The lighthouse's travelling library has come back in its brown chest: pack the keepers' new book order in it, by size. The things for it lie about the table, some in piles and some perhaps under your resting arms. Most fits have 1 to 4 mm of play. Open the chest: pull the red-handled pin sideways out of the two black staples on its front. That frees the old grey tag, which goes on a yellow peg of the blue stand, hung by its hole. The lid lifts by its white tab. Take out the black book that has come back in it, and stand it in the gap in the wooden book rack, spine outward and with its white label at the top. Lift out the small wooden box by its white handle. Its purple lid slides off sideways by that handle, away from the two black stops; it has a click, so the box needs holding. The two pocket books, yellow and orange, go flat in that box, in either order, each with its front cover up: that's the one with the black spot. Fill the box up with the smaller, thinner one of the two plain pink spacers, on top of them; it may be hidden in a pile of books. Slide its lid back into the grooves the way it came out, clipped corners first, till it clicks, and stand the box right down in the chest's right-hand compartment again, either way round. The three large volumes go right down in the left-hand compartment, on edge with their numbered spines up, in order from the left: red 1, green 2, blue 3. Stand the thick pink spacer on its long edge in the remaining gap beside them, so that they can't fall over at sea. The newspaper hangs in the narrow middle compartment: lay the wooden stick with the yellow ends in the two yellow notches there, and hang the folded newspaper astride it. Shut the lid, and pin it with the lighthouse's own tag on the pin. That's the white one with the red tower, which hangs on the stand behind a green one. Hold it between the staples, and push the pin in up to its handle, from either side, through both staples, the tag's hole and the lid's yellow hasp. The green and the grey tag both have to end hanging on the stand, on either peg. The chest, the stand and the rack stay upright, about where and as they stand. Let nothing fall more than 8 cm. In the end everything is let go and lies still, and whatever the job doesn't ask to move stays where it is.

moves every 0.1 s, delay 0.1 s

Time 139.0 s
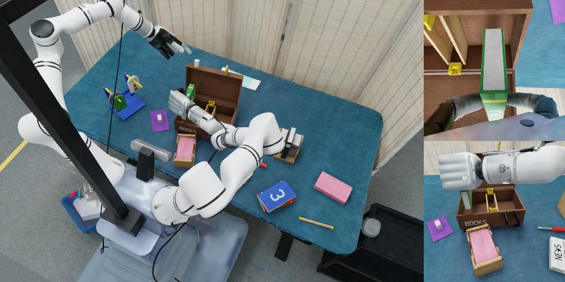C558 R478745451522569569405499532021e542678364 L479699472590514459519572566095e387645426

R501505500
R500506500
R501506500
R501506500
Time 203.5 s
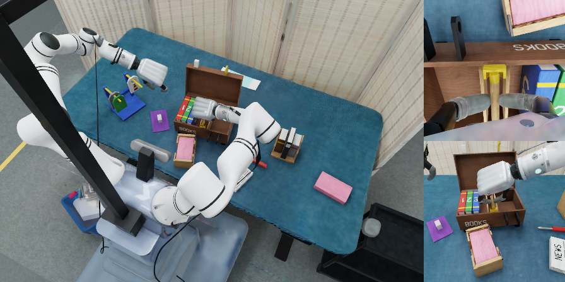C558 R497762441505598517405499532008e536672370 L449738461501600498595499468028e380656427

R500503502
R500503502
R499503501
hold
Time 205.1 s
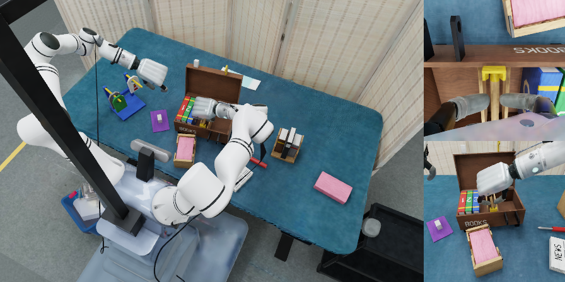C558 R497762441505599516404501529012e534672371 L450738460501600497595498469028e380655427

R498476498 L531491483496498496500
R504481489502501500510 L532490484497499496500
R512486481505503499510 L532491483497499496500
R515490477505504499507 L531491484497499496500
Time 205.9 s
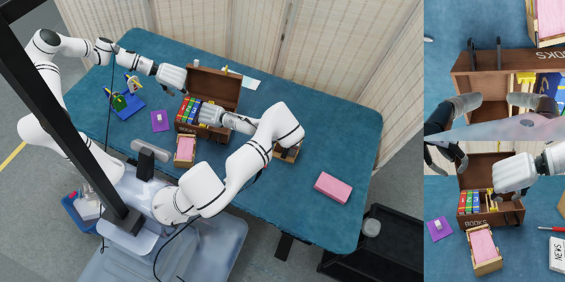C558 R507754427513594531407501535029e551660356 L473732447512598487595485474028e383653427

R514502480504505500514 L521495488498499498500e501507501
R518502476507505497514 L525494487497498497500
R522506468507507497509 L529493483496499496500
R513503479504505499500 L521495487498500497500
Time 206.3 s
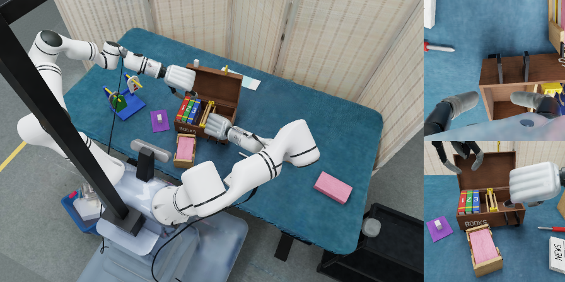C558 R514755417520590540409502541039e559663343 L482730442516597483595481477028e384655428

R512505479504506499515 L521495487498500497500
R515505476509506496515 L526494486497499497500
R518510467508508497509 L531492482496499496500
R510506479504506499500 L520494487497499497500
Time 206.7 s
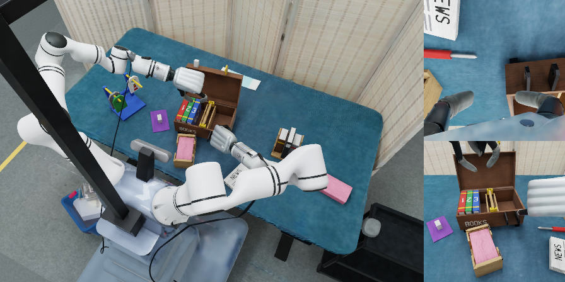C558 R521757407528584547413502549051e563669329 L492727437520596480595476479028e387658429

R506509479504506499515 L520495488497499497500
R506513474507506497515 L525494486497499497500
R506519466507508497510 L530492481497499496500
R503512479505505498505 L520494487498499497500e505512501
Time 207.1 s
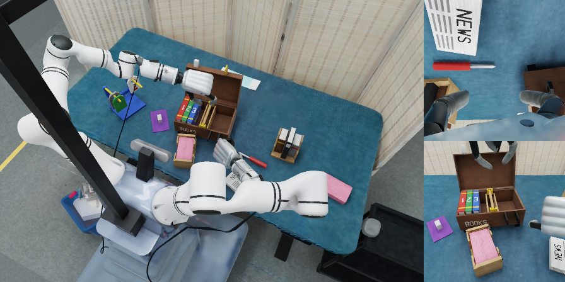C558 R524762397537577551417502556062e562678316 L501725431524594477594471482028e390661429

R500514479504505499514 L520495487497499498500
R499517476506506496514 L524495487497499497500
R496524470505507497509 L528493482496500496500
R497516480504505499500 L520494487497499497500
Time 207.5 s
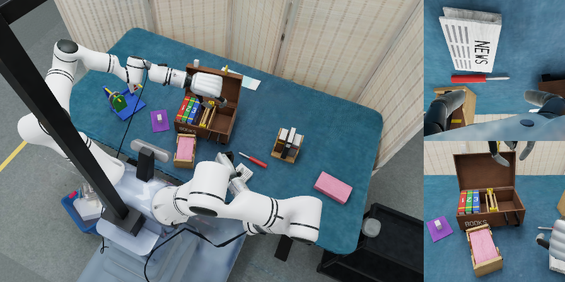C558 R523769388544572553422502562073e558688306 L509723426528592473593467484028e393666430

R497513484504504499514 L509497495
R498511486504504498514 L502499498
R496512485502503498508
R497509489502502499500
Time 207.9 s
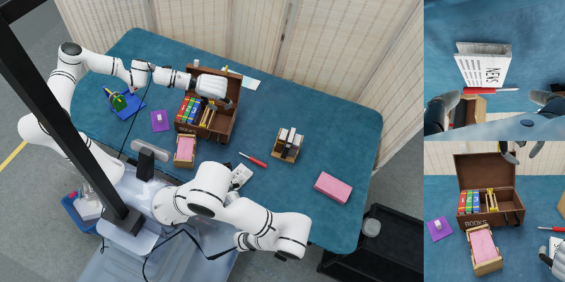C558 R523774382549568554425501567085e552696299 L511722425530592473593466486028e395668429

R498508491502502499500
R498506492502502499500
R498505494
R498504494502501499500
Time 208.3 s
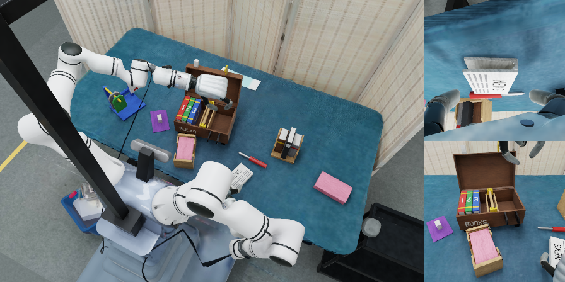C558 R522776379552566554427501568085e548699297 L512722425530592473593466486028e395668429

R498505494
R497505494501501500500
R499503496
R499501498
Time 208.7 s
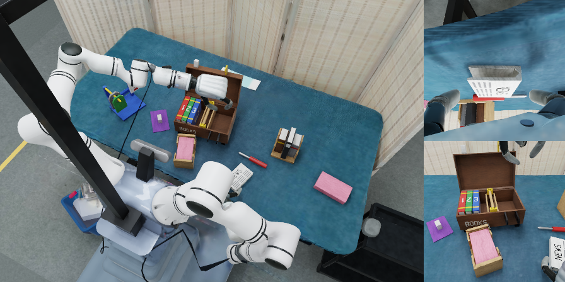C558 R522778376553565555428500570085e546702296 L512722425530591473593466486028e395668429

hold
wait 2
R501504503
R505507507
R506508509
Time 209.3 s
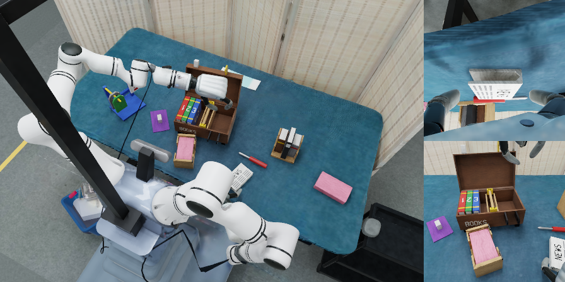C558 R522780377553565555428500569085e545703296 L512722425530591473593466486028e395668429

R507506508
R506505507
R505505506
R504503505
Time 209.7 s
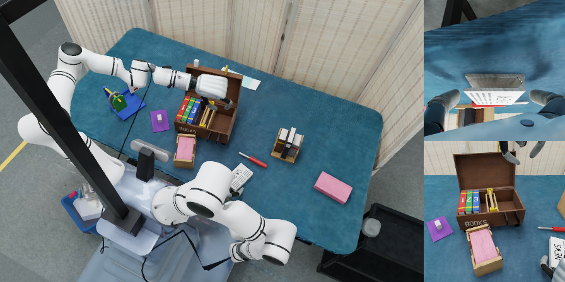C558 R524782379553565555428500569085e545704299 L512722425530591473593466486028e395668429

R503502504
R502500503501500499460
R501500502501500500460
R501500502500500500460
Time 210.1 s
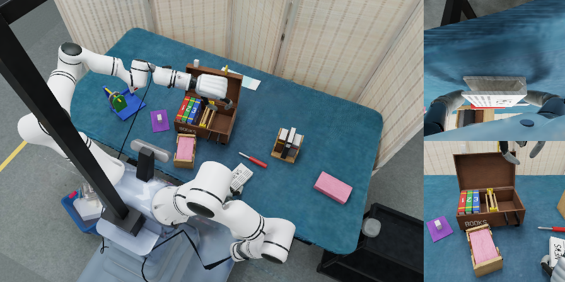C558 R525783380553565555428500570065e545705300 L512722425530591473593466486028e395668429

R501499501500500500460
R500499501500500500460
R501500501500500500460
R501486502 L500500500500500500515
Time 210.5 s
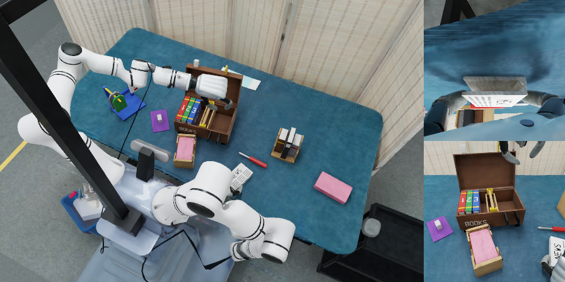C558 R525783380553565555428500569065e546704300 L512722425530591473593466486028e395668429

R500472502501500501490 L501500500500500501515
R498467508503499509490 L501500500500500501509
R496471512503498516490
R495471516505497517490
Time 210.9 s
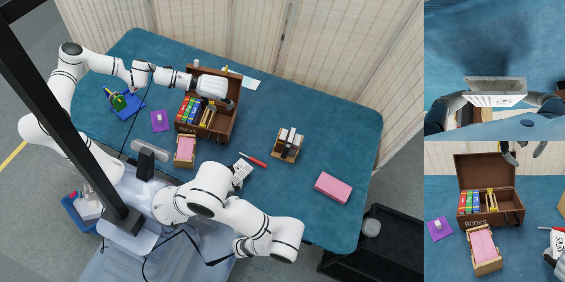C558 R524772383544569557428489568065e550699300 L512722424529592472593466486040e395667430

R494473517506497517490
R494474517506497516490
R495475516505497516490
R495474516505497517490
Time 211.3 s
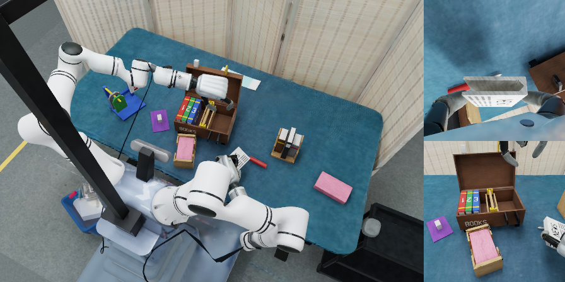C558 R522761390523574564431466564065e553696306 L512722424529592472593466486040e395667430

R495474517506497517490
R496474517506497516490
R495474517506497517490
R495474517505497517490
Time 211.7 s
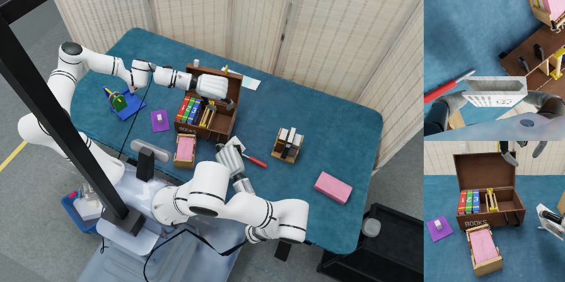C558 R520751396501572570440445558065e554696311 L512722425529592472593466486040e396667430

R495475517505498517490
R496475517506498517490
R495475517506498517490
R495476516505498516490
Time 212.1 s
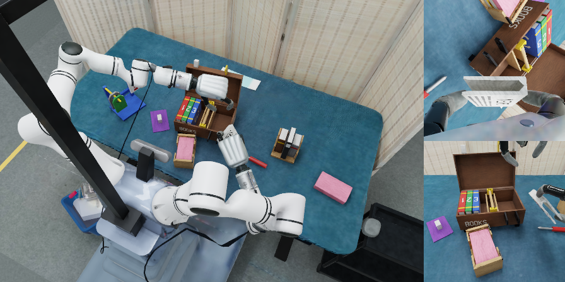C558 R518741403481564574455427552065e553698315 L512722425529592473593466486040e396667430

R496480513504498513490
R497484510504498510490
R499491506502499506490
R499493505502500505490
